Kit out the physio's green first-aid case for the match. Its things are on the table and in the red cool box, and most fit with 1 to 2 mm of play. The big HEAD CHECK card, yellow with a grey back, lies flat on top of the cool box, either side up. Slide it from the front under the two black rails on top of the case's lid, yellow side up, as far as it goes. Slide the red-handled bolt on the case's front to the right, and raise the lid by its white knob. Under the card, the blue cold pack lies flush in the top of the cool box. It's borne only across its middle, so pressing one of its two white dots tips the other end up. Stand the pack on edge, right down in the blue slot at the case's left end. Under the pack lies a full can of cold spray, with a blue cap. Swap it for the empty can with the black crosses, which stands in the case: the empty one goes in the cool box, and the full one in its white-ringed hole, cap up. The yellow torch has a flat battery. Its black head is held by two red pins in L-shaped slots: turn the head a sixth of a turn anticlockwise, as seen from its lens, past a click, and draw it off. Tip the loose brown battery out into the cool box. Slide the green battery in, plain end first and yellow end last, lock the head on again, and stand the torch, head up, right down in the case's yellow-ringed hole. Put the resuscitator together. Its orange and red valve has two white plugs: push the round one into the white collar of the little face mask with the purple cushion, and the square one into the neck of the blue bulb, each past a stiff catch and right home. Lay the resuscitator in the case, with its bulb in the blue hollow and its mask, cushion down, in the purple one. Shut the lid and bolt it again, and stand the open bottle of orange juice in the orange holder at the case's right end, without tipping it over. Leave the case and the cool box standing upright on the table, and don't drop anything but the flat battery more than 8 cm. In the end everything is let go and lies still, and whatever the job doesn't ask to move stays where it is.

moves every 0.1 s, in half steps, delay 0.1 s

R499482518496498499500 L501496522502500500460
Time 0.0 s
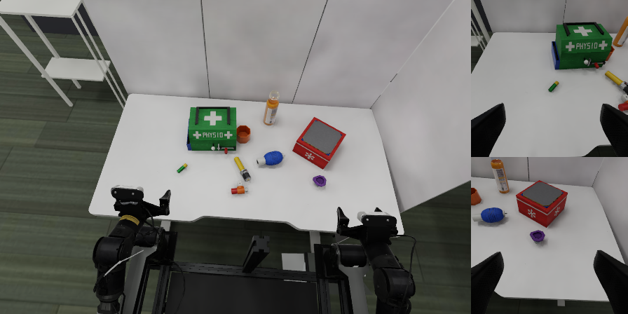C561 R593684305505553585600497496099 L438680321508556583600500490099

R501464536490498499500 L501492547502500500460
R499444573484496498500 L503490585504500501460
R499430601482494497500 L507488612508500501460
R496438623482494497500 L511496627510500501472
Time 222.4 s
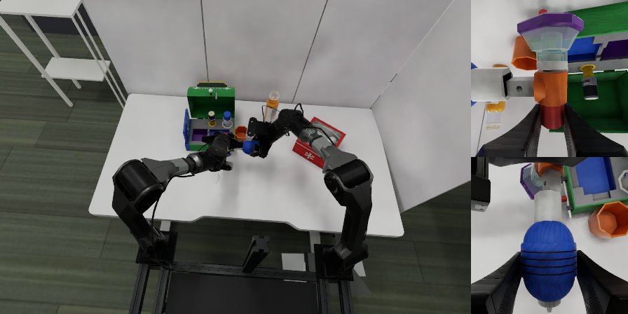C561 R521712373458591503519505598056 L494706382515560578402498520022

L480502501
L480502501
L480502501
L480502501
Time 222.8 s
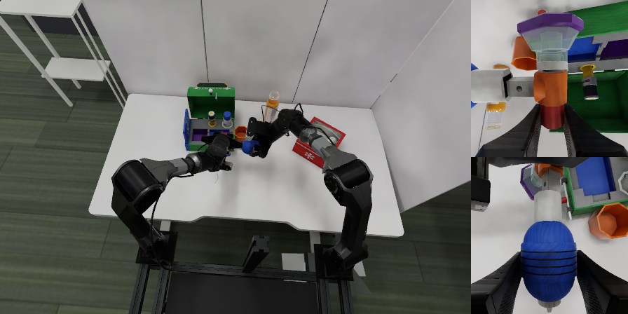C561 R520712373457590504519505598056 L494706382516560578402498521022

R506504499 L477500505500494502490
R514506500 L471500508501492504490
R514506500 L473502508501492506490
R514506500 L477502507501492504490
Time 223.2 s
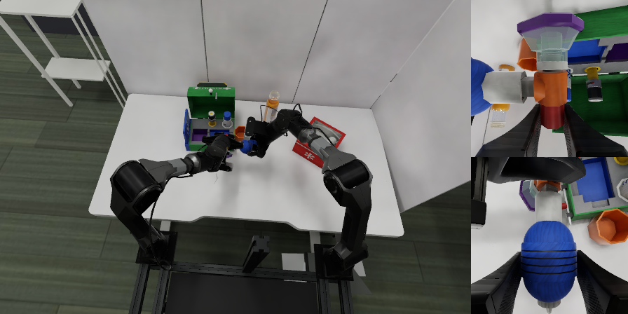C561 R518711373456590504519505598056 L495706381519561577403501523022

R514506500 L479502505501494504490
R514506500 L481502505501494504490
R512506500 L483502506501494504490
R512506500 L485500504501496504490
R510506500 L487500504
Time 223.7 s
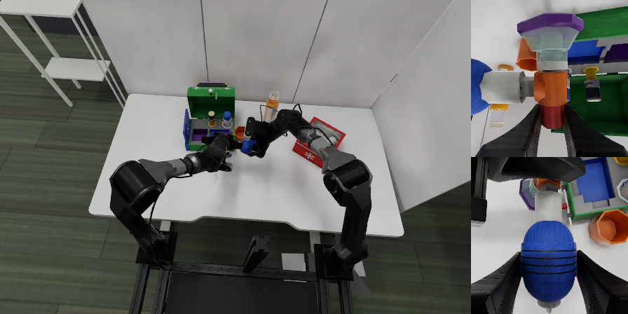C561 R518711373456590504519505598056 L494706381517561578402501521022

R508504499 L493500503
R504504499 L506498499
R502502498 L512496500
L512496498
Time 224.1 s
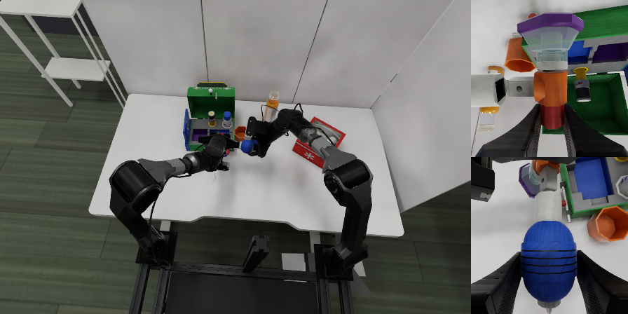C561 R519712374457590504519505598056 L491706382513561578402498519022

L512496498
L510496500
L510496500
L508498499
L506496501
L504498501
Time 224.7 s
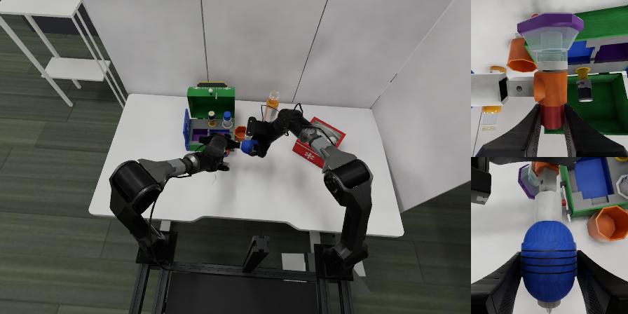C561 R520712373457590504519505598056 L492706381514561578402498519022

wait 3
L502498500
L506500499
L507500497
L507500497
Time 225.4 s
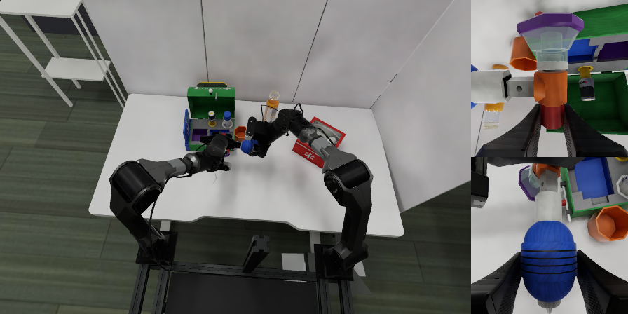C561 R520712373457590504519505598056 L493706381516560578402499520022

L504502499
L504502499
L504500501
L506500499
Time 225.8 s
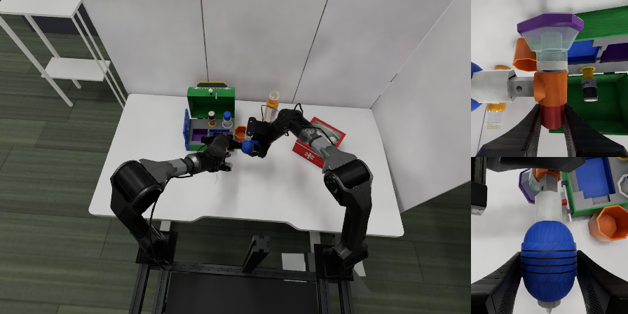C561 R520712373457590503518505598056 L494706381516561578402499521022

L506500501498498500490
L506502503494498499490
L506502503492498499490
L506502503490498499490
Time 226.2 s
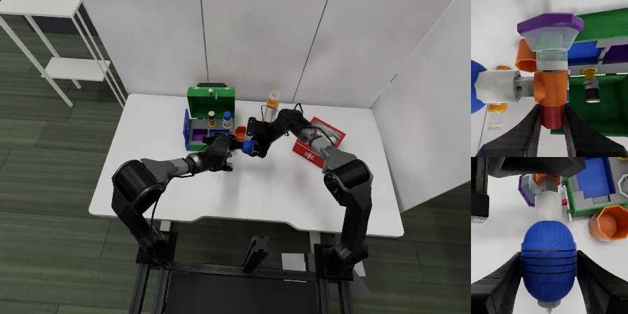C561 R520712373457590503518505598056 L495706381516562577402500520022

L504500503494500497490
hold
hold
hold
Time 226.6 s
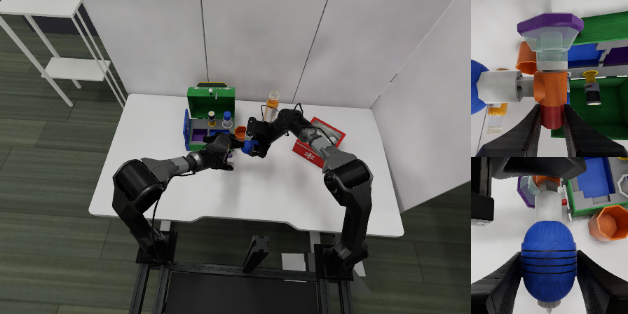C561 R520712373457590503518505598056 L496706381515564575402500520022

hold
L506498501
L512498498
L521498497
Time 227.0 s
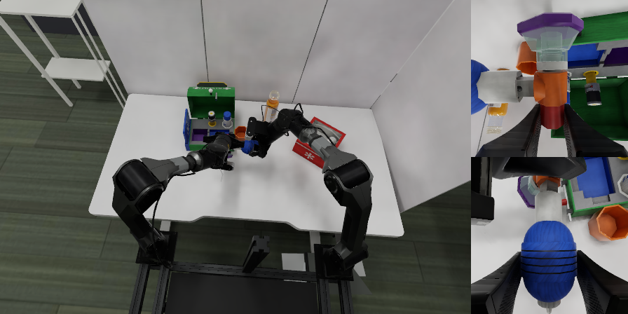C561 R520712373457590503519505598056 L496706381516564575402501520022

L527498496
L533496493
R496500497 L536496491
R494500497 L540496488
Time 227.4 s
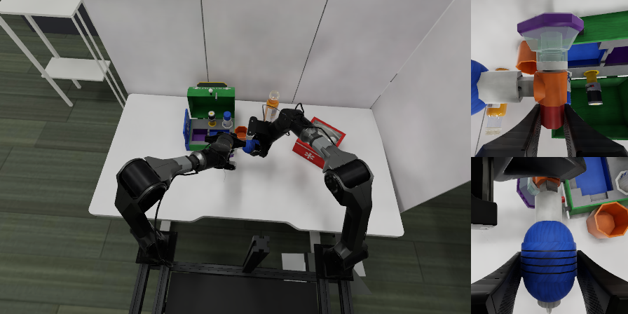C561 R521712374458590504519505598056 L497706381513564575402499518022

R493500495 L543496486499504496490
R492500497 L536496487499504496490
R492500497 L536496489499506494490
R492498497 L534494489499506494490
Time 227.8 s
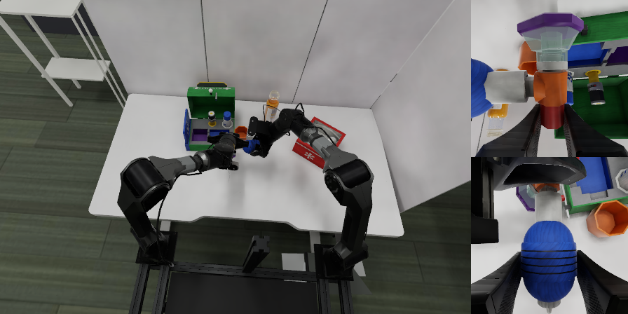C561 R521712374458591504519505598056 L499706381511565575402497517022

R492498497 L534496489499506492490
R492498497 L522496491499506492490
R492498497 L511498494499504492490
R492498497 L503498494499504492490
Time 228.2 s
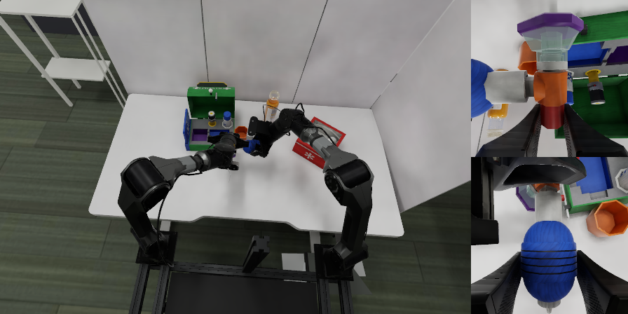C561 R521712374458591504520505598056 L499706381511565575402497517022

R492498497 L497498495499504492490
R496500497 L497498495499504494490
L499500496499504494490
L503500496
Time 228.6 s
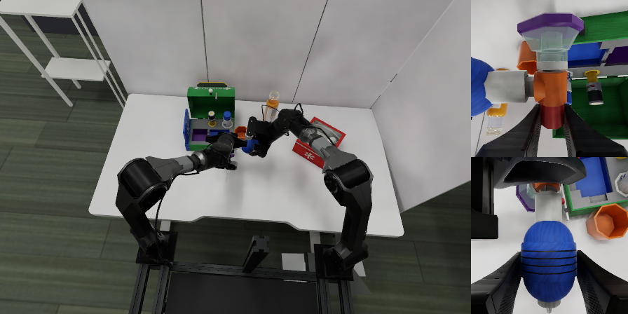C561 R520712374457590504519504598056 L497706381513565575402499518022

R504500499 L505500497
R504500499 L505500497
R504502499 L503500496
L503500496
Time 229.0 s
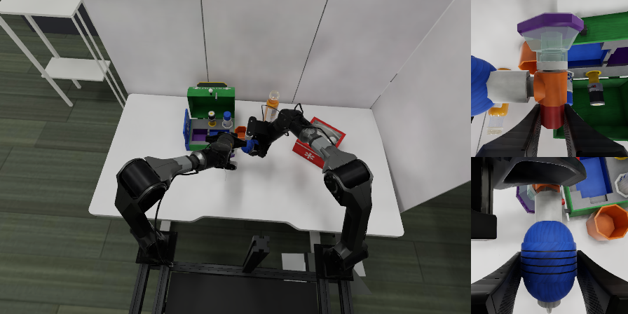C561 R520712374457590504520505598056 L498706381514565575402500519022

hold
hold
R504500501
hold
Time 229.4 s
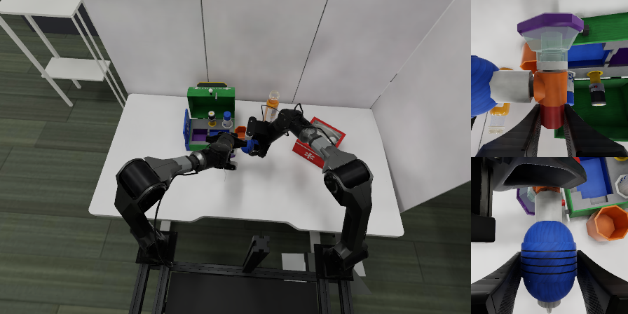C561 R520712374457590504519504598056 L498706381515565575402501519022

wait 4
R502500500 L505498497
R500500500 L511498496500502500490
R496498499502500502490 L515498494
R492496501 L517496494500504498490
R491496503 L517496494
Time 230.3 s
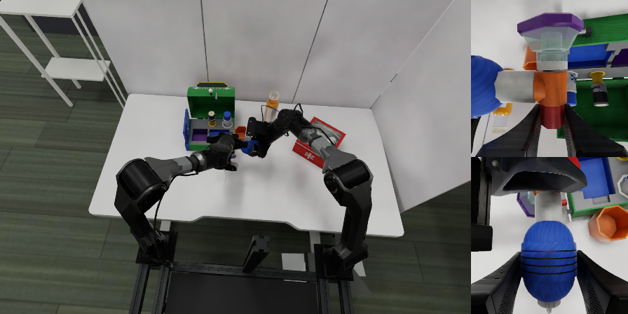C561 R520712373457590503518505598056 L499706380516565575402501520022

R490494500 L521494495501504496490
R488494500 L523494495501506496490
R486494500503500505490 L525494494499506494490
R486494502 L523494493499506494490
R486494500 L523494493501506496490
R486494500 L523494493501506494490
R486494500 L523494493499506494490
R486494500 L523494493499506494490
R486494500 L523494495499506496490
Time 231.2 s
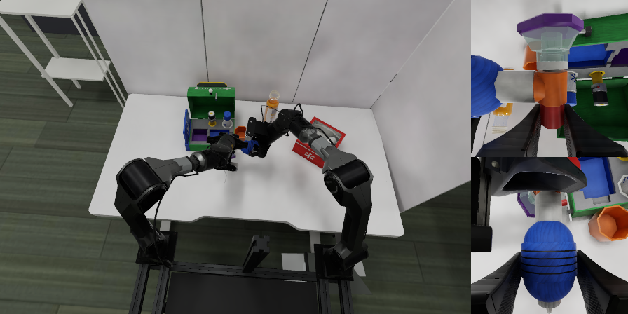C561 R520712373457590503518505598056 L499706380516565575402501520022

R488494502 L521494495501504496490
R488494502 L521494495501504494490
R490494502 L519494497501504494490
R490494502 L519494497501504494490
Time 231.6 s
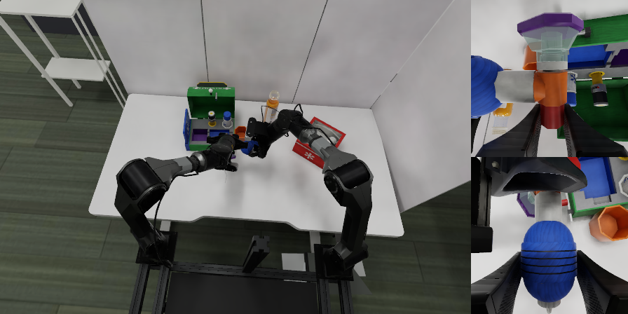C561 R520712373457590503519505598056 L499706380516565574402501520022

R490494502 L519496497499504494490
R490494502 L519496497499504494490
R490494502 L519494497499504496490
R490494502 L519496497499504496490
R490494502 L519496497501504494490
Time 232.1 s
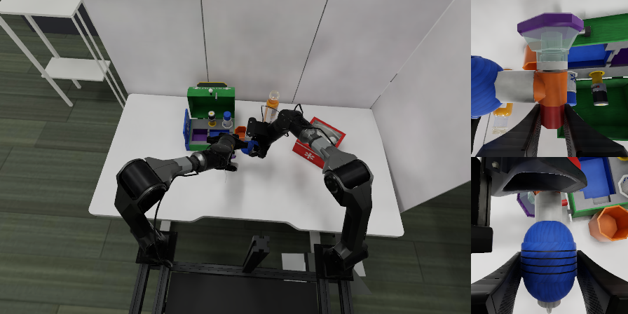C561 R520712373456590504519505598056 L499706380516565574402500520022

R490496500 L519496497501504494490
R490496500 L519496497499504494490
R490496500 L519498495499504494490
R490496500 L519498495499504494490
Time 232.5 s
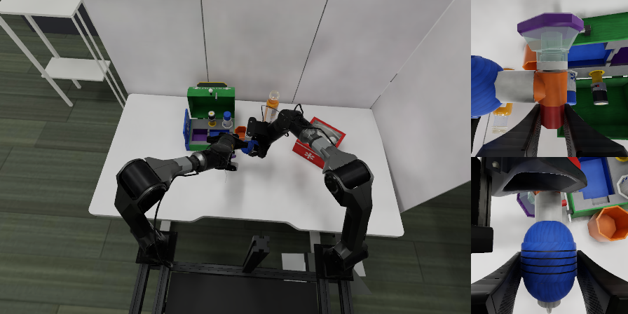C561 R520712373456590504519505598056 L499706380516565575402500520022

R496498501500500500490 L510500500499502496490
R502500502 L502500502498500498490
R504502503 L497502504500498500490
R508504503500502498490 L491504505
R510504503 L487504506500496500490
R510504503 L485504506
R510504503 L483504506
R508504503 L483506506
R508504503 L483506506
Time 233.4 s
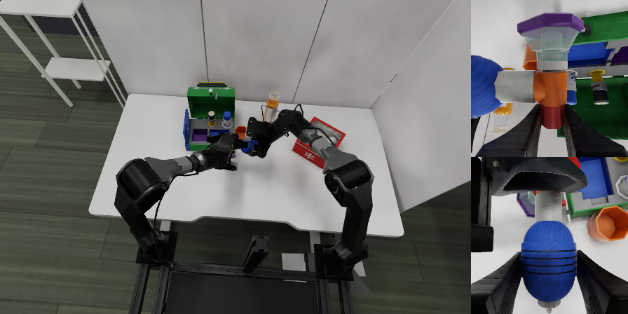C561 R520712373456590505519504598056 L499706380516564575402501521022

R508504503 L483504504
R508504501 L483504504
R508504501 L483504504
R508504501 L483504504
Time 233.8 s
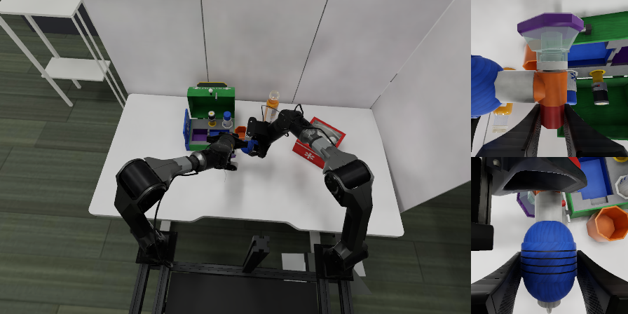C561 R520712373456590505519504598056 L499706381517564575402501521022

R508504501 L485504504
R508502501 L485504504
R508502501 L488504502
R506502501 L488502502
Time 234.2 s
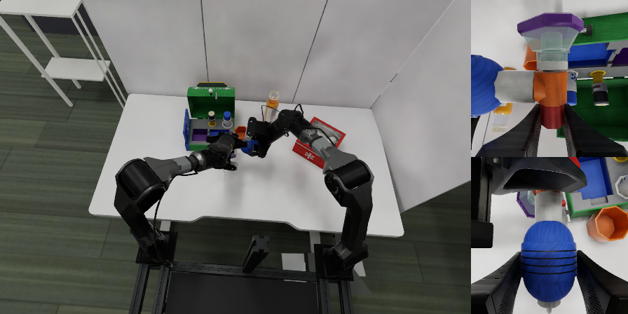C561 R520712373456590505519504598056 L499706381517564575402502521022

R506502501 L488502502
R506502501 L490502502
R506502501 L490502502
R506502501 L490502502
R506502501 L491502503
R504502501 L494502501
R504502501 L496502501
L496502499
L496502499
L496502499
L496502499
L496502499
L496502499
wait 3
L498502502500500502519
L498502502500500502519
L498502500500500502515
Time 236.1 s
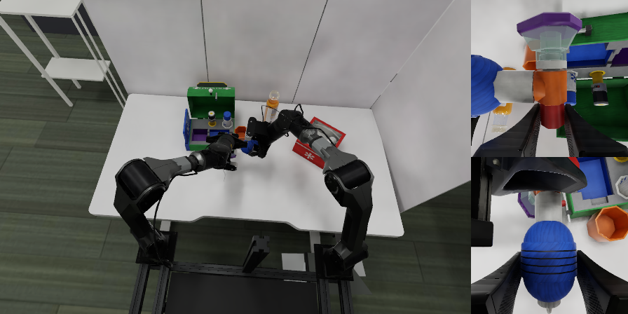C561 R520712373456590505519504598056 L498706381517564575402502520031

hold
L506500499
L504500501
L504500501
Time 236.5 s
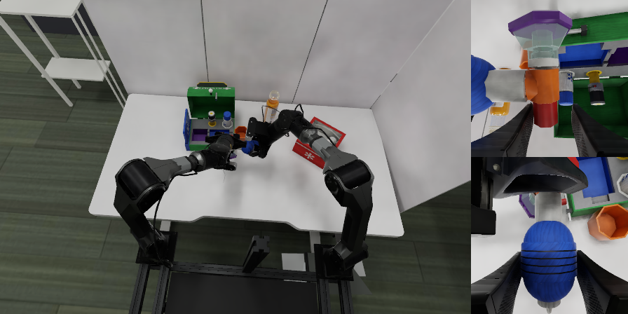C561 R520712373457590504519505598056 L498706381515564575402501520039

L504490488
L503484478
R480498515508496499490 L492472462498498498500
R461496529516494500490 L481468449498496498500
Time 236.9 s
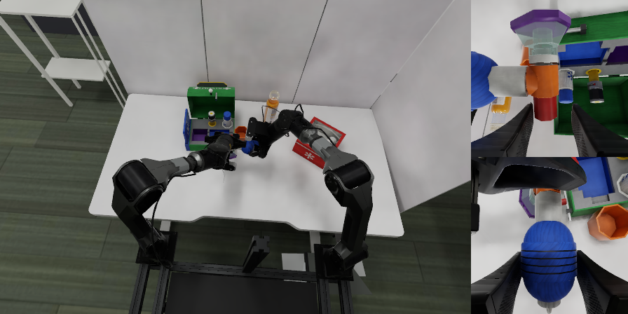C561 R520712373457590504519505598056 L497704379516564575402501520039

R435492553530490501490 L448472444494472475500
R413486570542488500490 L420478443491450454500
R401482580550486502490 L410480454489434436500
R398480584552486502490 L413480463488428429500
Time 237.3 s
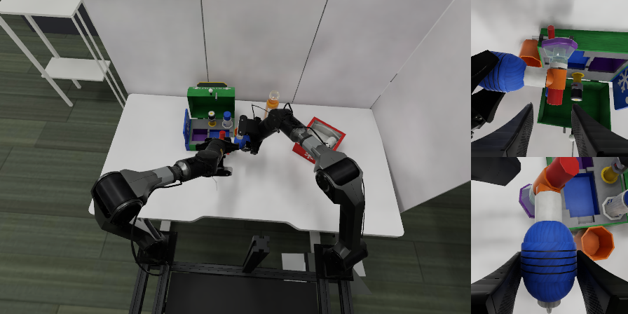C561 R511712381457589514513490599056 L490698370514564575402517504039

R400480586552488502490 L421480476489426426500
R400476586552488502490 L425480485491426426500
R411486578546490503490 L434480494491426426500
R423496567542492504490 L441480501491426426500
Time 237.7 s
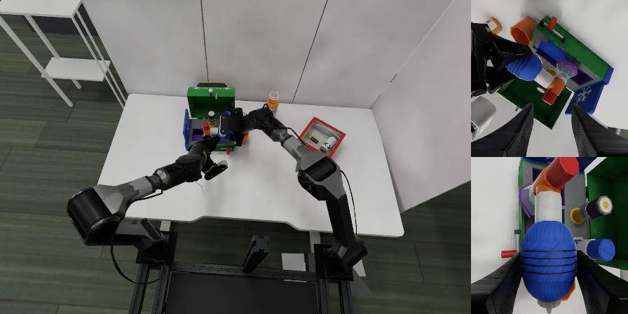C561 R495712395456584533504465594056 L478693367509563577423553465039

R451508543528496504490 L450480511493428424500
R472516526518498503490 L457478518494428422500
R484502514512498504490 L469474532496428420500
R488488510511500506490 L482470542498430419500
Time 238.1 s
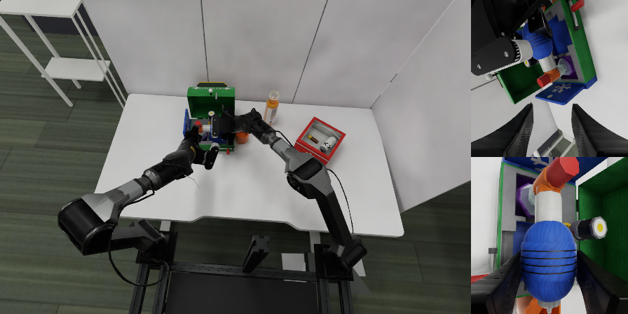C561 R488717401456580540501456590056 L469689370502564577470573439039

R489480508509500505490 L496466556500430417500
R489478508509500505490 L504470565500432419500
R489474508509500505490 L515472577500432419500
R489474506507500505490 L522472584500432417500
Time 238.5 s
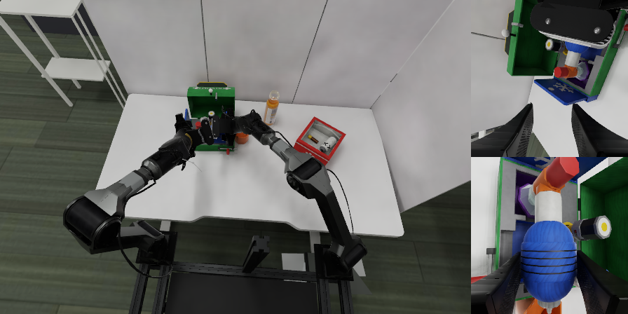C561 R488718401456580541501455589056 L465683380498564577528574439039

R489476506507500505490 L530470596503432415500
R491480505506500503490 L535470602503432415500
R495484503 L542470613503434415500
R498488502 L547470620502434417500
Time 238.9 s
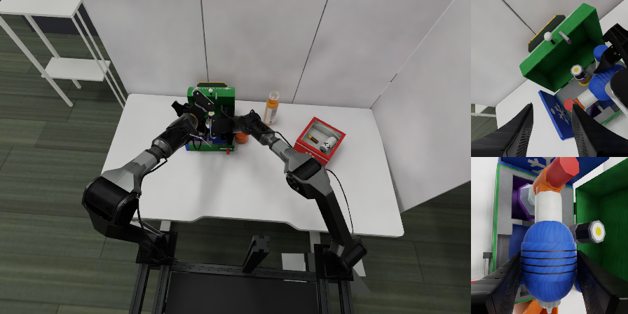C561 R487717402454578542501453588056 L468678396497564577577550460039

R500492502 L549474615501440425500
R502494500 L548478608500446433500
L542484581499462451500
L537490560499474467500
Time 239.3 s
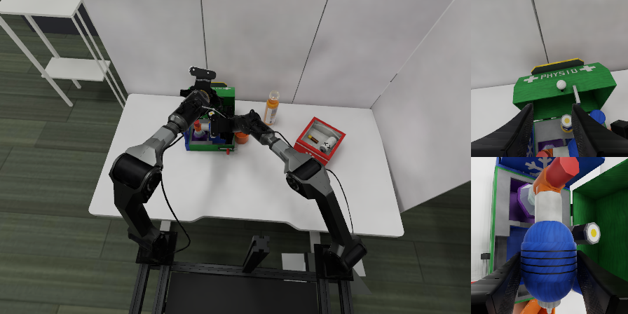C561 R487715402454577543501452588056 L474674415498564576598515490039

L523496534501486482500
L511500518501492492500
R500504500 L507500507
L505498505
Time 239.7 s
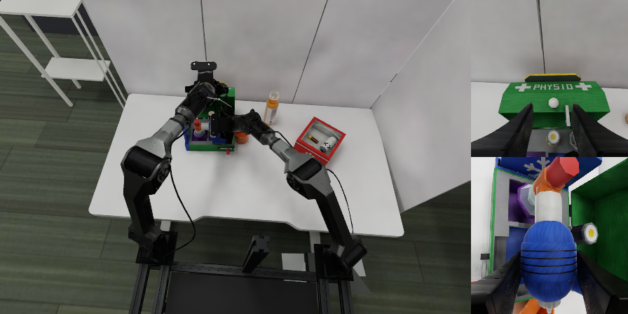C561 R487715402454577544502452588056 L476674420497565576600505499039

L505496505
L507496505
L505496505
L504498503
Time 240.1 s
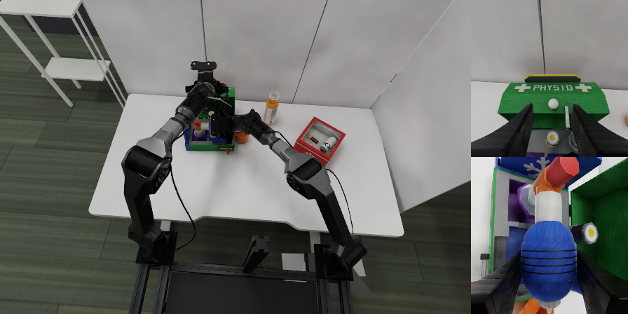C561 R487715402454577544502452587056 L476673420497565576600504500039

R500504498
R500504498
R500506498
R502504498
R500504498
R502508498
R502512500498500502490
R502518500
R502520500
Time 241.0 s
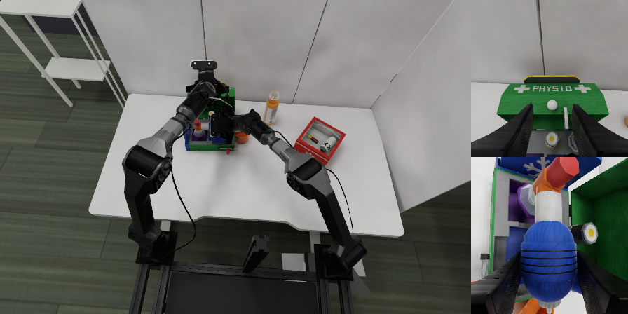C561 R487715402454577543502452588056 L476673420497565576600504500039

R500522502
R499522504
R499526504
R499532504
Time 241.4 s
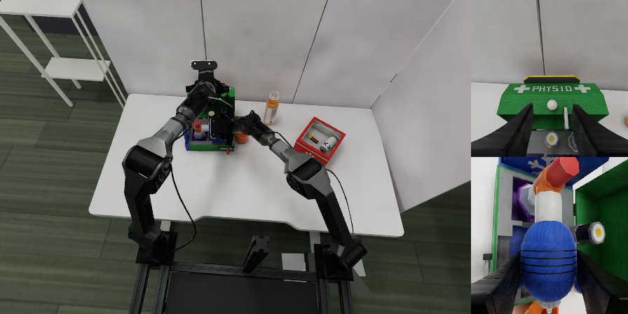C561 R487717402454578543501452588056 L476673420497565576600504500039

R499536504
R499538504
R499538504
R499534504
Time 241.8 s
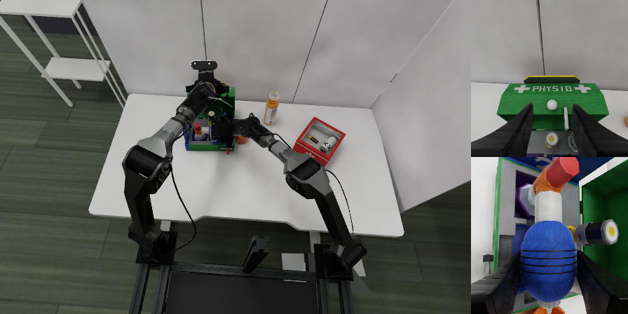C561 R487721402454578543501452588056 L476673420497565576600504500039

R501532504
R501530504
R501526504
R501522504
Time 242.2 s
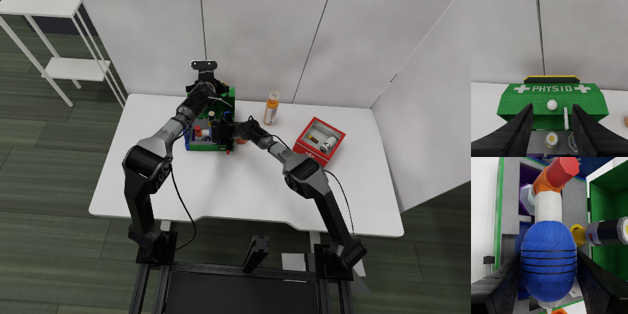C561 R487726402454578543501453588056 L476673420497565576600504500039

R501518504
R501514504
R501512504
R501510504
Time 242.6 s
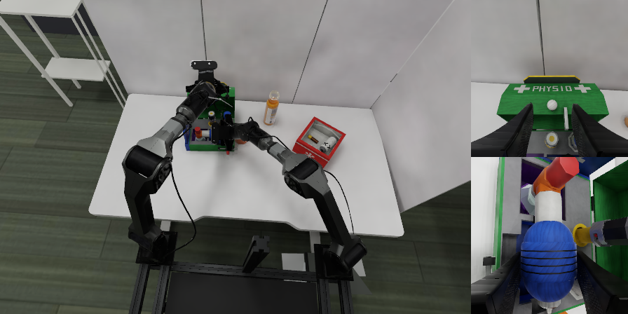C561 R486727402453578543501452588056 L476673420497565576600504500039

R501510504
R504508503
R504506503
R504504503
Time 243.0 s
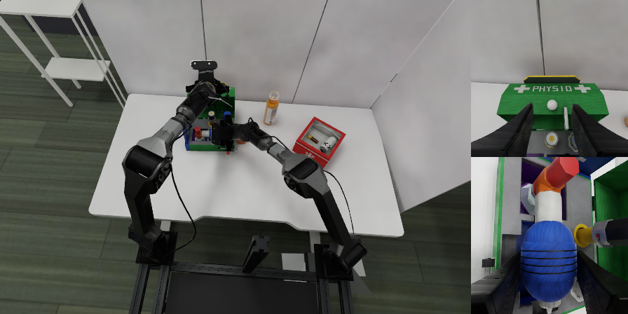C561 R486728402453577543502452588056 L476673420497565576600504500039

R504502501
hold
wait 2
R502502500500500498514 L500500500500500500483
R502502500500500498508 L500500500500500500483
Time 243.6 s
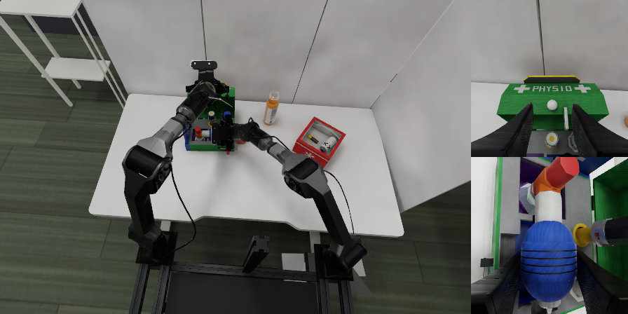C561 R486728402453577543502452588056 L476673420497565576600504500036

R502502500500500500505 L500500500500500500492
R503504496
R501506496
R501506496
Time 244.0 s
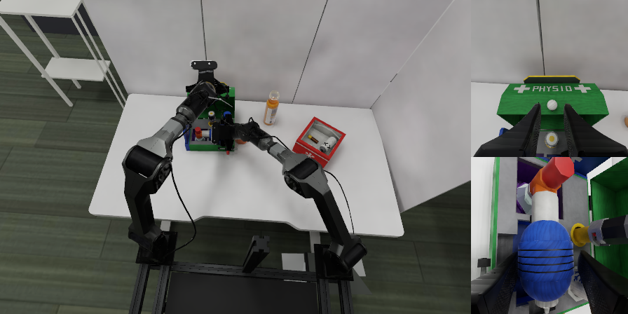C561 R486728403452576544503451587063 L476673420497565576600504500024

R505498493 L499520506
R509490491 L496542514
R514480486 L497558520
R517470482 L494568523
R517460482 L494556525
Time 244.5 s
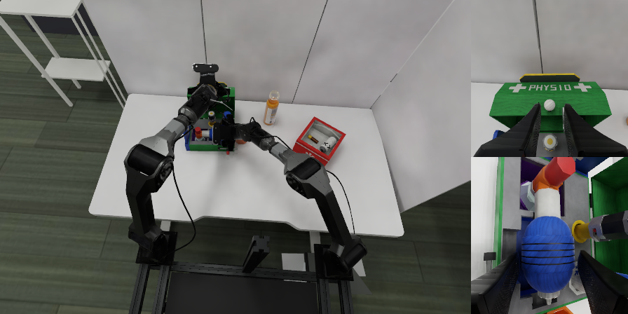C561 R488726401453577543502452588063 L477679422498564576600504499024

R517456482 L494540527
R517456482 L494528527
R519458481 L496522530
R549460485491518505500 L497510522
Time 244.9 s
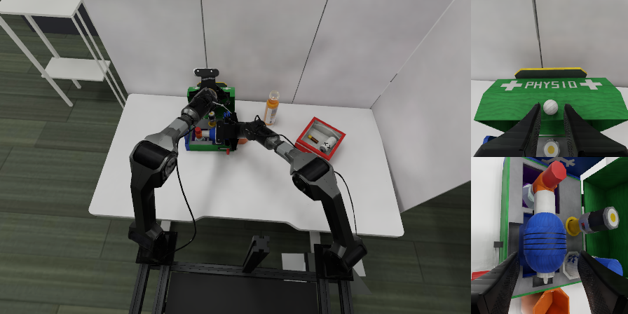C561 R492719399453577544502452587063 L477686426497566575600505500024

R578464490483534508500 L496502514
R609464500477556517500 L497496508
R626464511475566520500 L497494506
R631460520477574529500 L497496506
